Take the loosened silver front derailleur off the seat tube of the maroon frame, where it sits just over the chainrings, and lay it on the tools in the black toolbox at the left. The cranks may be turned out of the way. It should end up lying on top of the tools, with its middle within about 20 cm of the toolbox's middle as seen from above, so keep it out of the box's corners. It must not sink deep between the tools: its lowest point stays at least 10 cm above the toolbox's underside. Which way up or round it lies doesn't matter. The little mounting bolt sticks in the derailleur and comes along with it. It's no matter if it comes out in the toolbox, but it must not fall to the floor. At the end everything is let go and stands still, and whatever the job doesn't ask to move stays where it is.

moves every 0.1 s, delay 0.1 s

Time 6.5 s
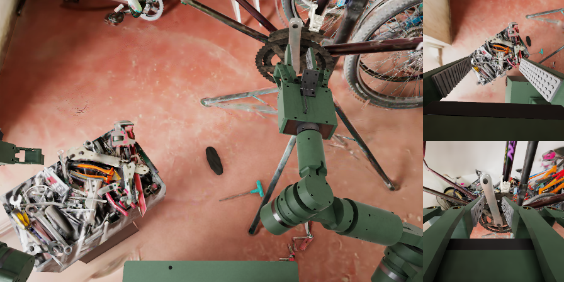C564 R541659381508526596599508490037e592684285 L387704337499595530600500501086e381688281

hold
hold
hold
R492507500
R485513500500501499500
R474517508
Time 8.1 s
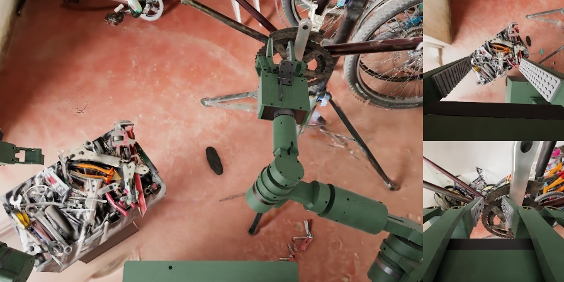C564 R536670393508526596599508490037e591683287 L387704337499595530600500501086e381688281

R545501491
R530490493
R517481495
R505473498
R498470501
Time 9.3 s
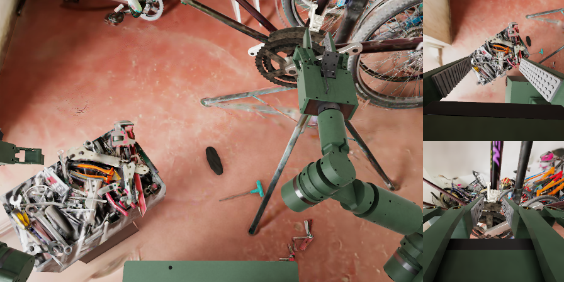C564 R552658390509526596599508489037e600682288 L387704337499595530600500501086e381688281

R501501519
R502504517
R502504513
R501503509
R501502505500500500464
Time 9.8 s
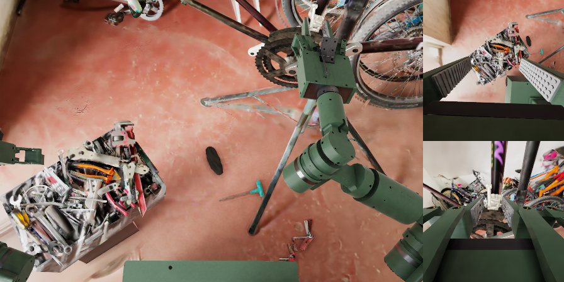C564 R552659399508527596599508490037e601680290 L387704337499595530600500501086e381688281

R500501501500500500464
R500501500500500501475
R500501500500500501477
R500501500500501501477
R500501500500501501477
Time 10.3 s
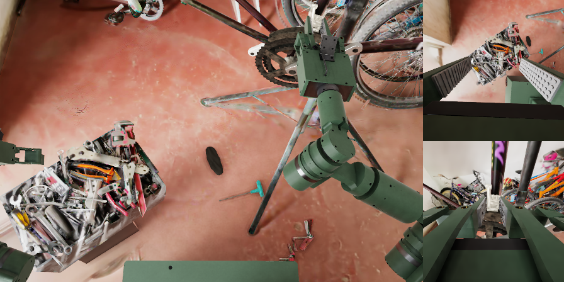C564 R552659400508526596599507490025e602680290 L387704337499595530600500501086e382688282

hold
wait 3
R499500498 L507496502501502499463
R499500496 L514493504502505499463
R498499494 L528484508505510498472
R497498492 L540477511507513496492
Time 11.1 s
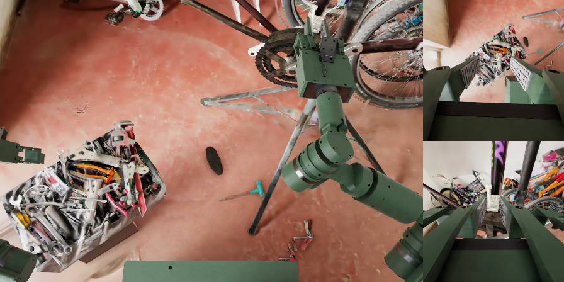C564 R552659399508527596599508489025e601680290 L392702338502595532600499495050e384687283

R496496488 L551472514508516495507
R495495485 L558468515509519494500
R490493479500498500490 L559466516510520494500
R486492473501496499490 L559466516510520494500
R479492473501490496490 L560466515510520494500
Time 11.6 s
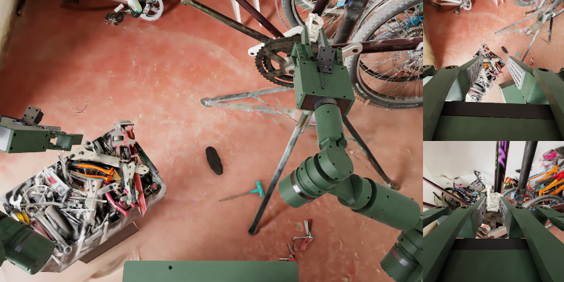C564 R549657390506527596599508491025e599681289 L421686346525587543592493462048e394682292

R474493475501485494490 L559466515509519495500
R471493479501482493490 L559467515509519495500
R467495483501480492490 L559467515510520494500
R465495488502480493490 L558467515510520494500
R463496492502480493490 L558467515509519494500
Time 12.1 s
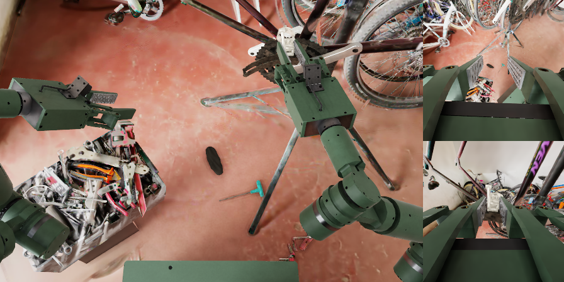C564 R532654378479526594597497523025e605682288 L454668354550575544570494429048e403674299

R464497496501482492490 L557471514508517495500
R465497498501483493490 L556475514507515496500
R468497500502486495490 L548483512505510497500
R473498502501489495490 L540490510503507498500
R480499502501492496490 L527497506502504500500
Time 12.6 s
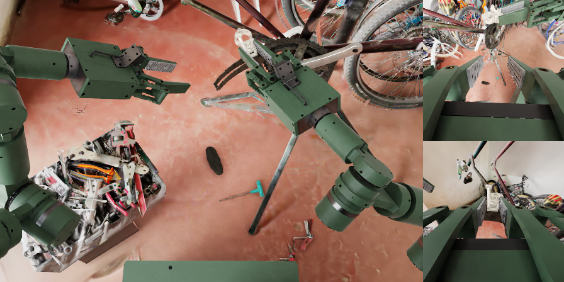C564 R513653376454528584584485552025e611677292 L482655361567565537549499413048e410667303

R488497502501496498490 L516500503
R494499501 L507501502
R498499500
hold
hold
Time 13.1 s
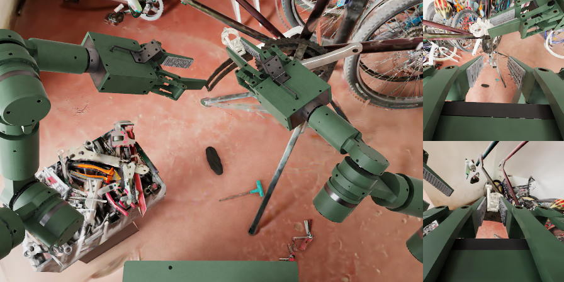C564 R508652377450529581581483556025e610674295 L488655363567564536547500412048e413666304

L502502501
L504504503
L509510505499499500500
L513514507
L514517508
L515518509
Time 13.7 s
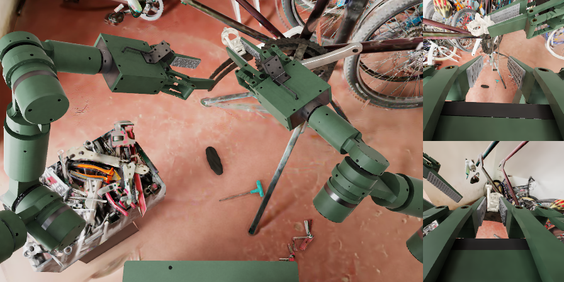C564 R508652377450529581581483556025e610674295 L493659366567564536548500412048e413667302

L513516508
L510512506
L506507503499500500460
L503504501499500500460
L502501501500500500463
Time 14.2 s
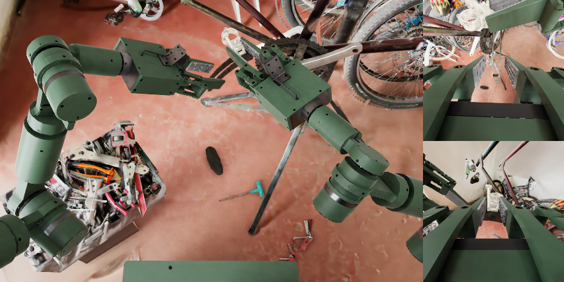C564 R508652377450529581581483556025e610674295 L498665369567565536548499412027e415669301

L501500500500500500483
L499500500500500500485
L499501500500500500485
L500501500500500500485
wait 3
R500500500500500500521
R500500500500500500521
R500500500500500501519
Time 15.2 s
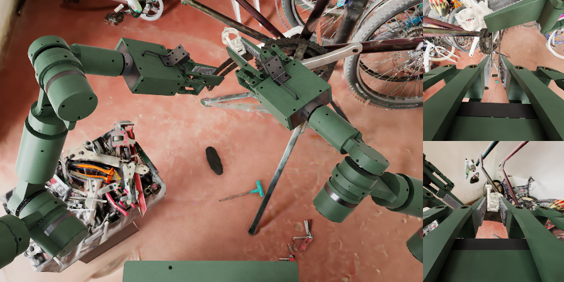C564 R508652377450529581581483556031e611674295 L498666369567565536547500412016e415669301

R500500500500500500506
hold
hold
hold
R503498496
R506497491
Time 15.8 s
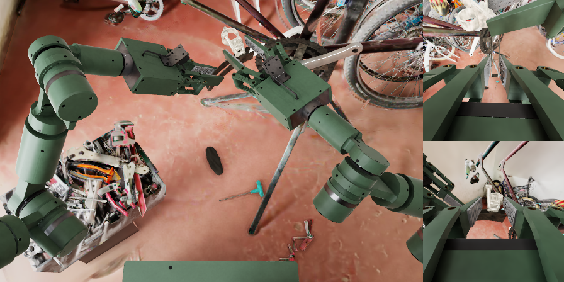C564 R508652377450529581581483556043e611674295 L498666369567565536547500412016e415669301

R511495483
R514493478
R514492478 L494505499500499501490
R513492479 L489511498501499503490
R510494484 L477524495503498505490
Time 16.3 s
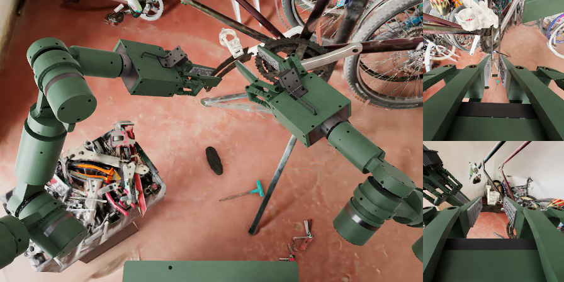C564 R515649367450529581581483556043e614675293 L497667369566566537548501412016e413671300

R507496489 L467534493504497507490
R503498494 L458544491504496510490
L453548490505496511490
L451551489506496511490
L451551489506496512490
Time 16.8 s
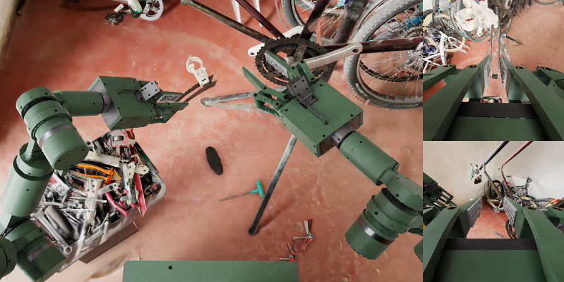C564 R517647363450529581581483556043e615675293 L476688365552571547552517416016e400684289

L451551488505496512490
L451551488505496511490
L451552488505496511490
L451552487505496512490
Re498504497 L450551487505496512490
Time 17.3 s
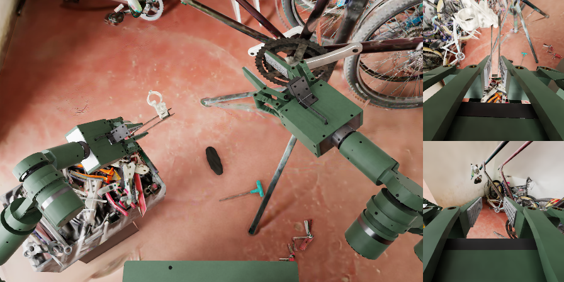C564 R517647363450529581581483556043e614675293 L449714360532574559553538424016e381696267

Re498504497 L450551487505496511490
L450552487505496511490
L450552487505496512490
L450551486505496512490
L450552486505496512490
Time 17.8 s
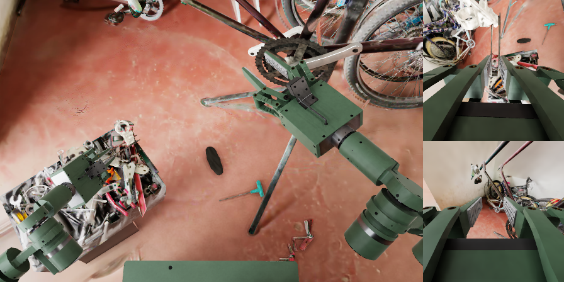C564 R517647363450529581581483556043e614676292 L423741354511572569548557433016e364697241

L452551487504496511490
L453550488504496510490
L460548490503497508490
L467548490502498506490
L474544493501499503490
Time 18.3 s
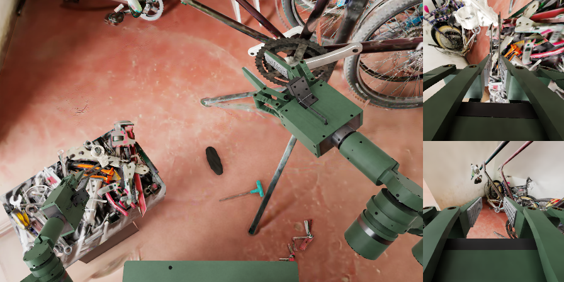C564 R517647363450529581581483556043e614676292 L399767349494566575541570441016e360694225

L480542494
L485535497
L489530498
L494521499
L497513500
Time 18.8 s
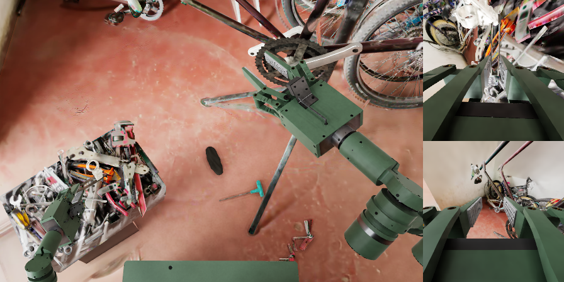C564 R517647363450529581581483556043e614676292 L391787347493566575540571441016e362695223

L499508501
L499504501
hold
hold
hold
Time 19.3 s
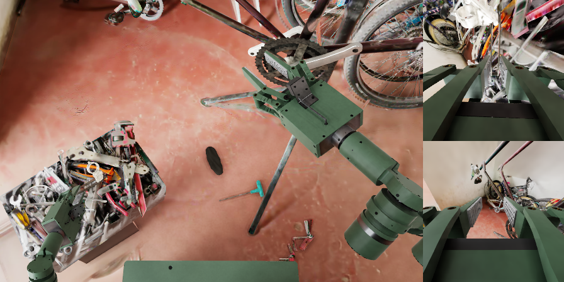C564 R517647363450529581581483556043e614676292 L390790347493566575540571441016e364696223

hold
L500500500500500500517
L500500500500500500517
L500500500500500500515
L501500500500500500505
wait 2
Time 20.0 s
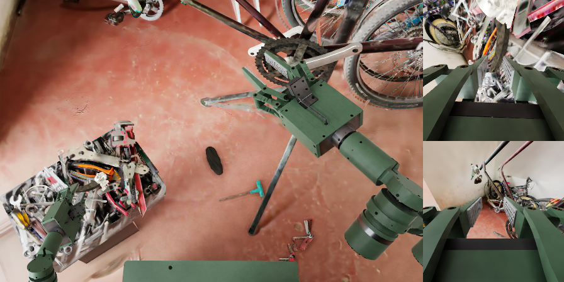C564 R517647363450529581581483556043e614676292 L390789347493566575540571442029e364696223

hold
L500499497
L501496495
L501490489
L501485485
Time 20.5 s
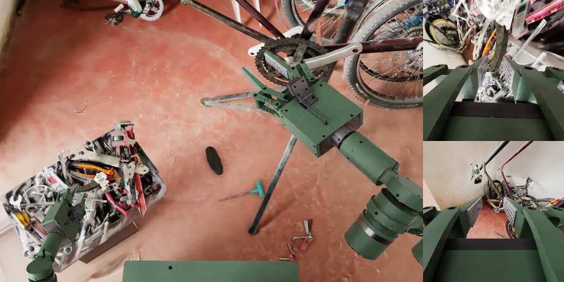C564 R517647363450529581581483556043e614676292 L390787345493566575540571442029e362694221

L502475481
L502466479
L502465481
L502465483
L501474488
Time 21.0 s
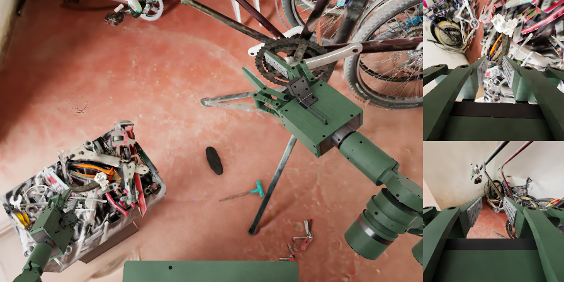C564 R517647363450529581581483556043e614676292 L391772337493566575540571442029e357690213

L501484493
L501493497
hold
hold
hold
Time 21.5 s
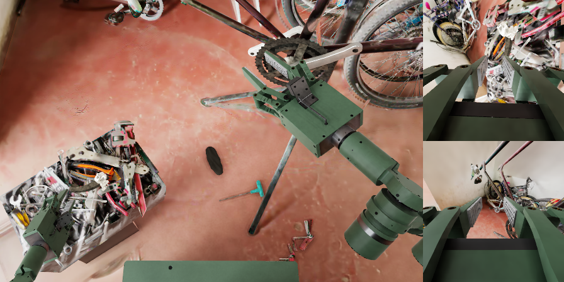C564 R517647363450529581581483556043e614676292 L391766334493566575540571442029e354687211

hold
hold
hold
hold
hold
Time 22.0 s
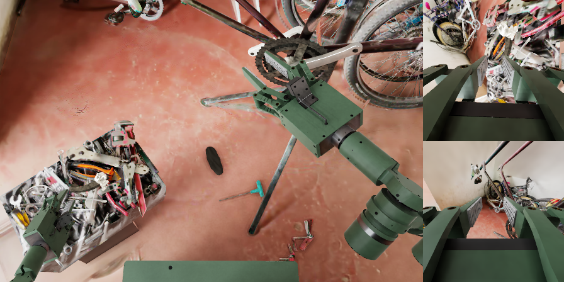C564 R517647363450529581581483556043e614676292 L391766334493566575540571442029e354687211

hold
hold
hold
hold
hold
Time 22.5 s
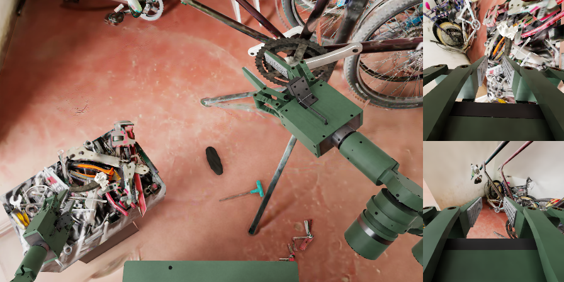C564 R517647363450529581581483556043e614676292 L391766334493566575540571442029e354687211

done
